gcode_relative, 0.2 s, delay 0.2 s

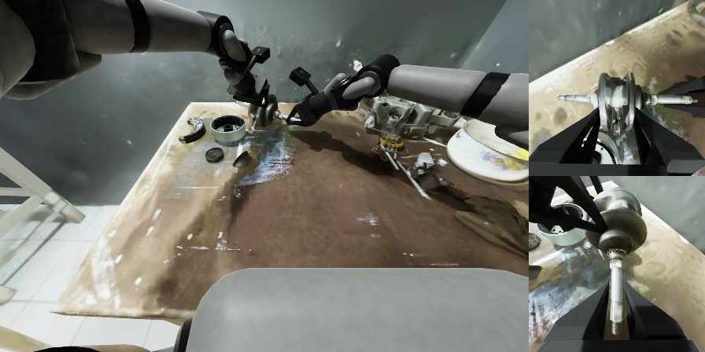R 593 -20 49, 43 63 -65, 83 -56 0, 23. L 632 81 86, 54 -35 -77, -55 -83 -1, 47. Base. Camera 64 60 338, 70 1 -71, 0 -100 -1

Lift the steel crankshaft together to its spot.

T1 G91 G1 X-2.5 Y-1.6 Z8.1 A0.0 B0.3 C0.0 S0.0
T2 G91 G1 X-2.2 Y-1.8 Z9.8 A0.0 B0.2 C0.1 S3.9
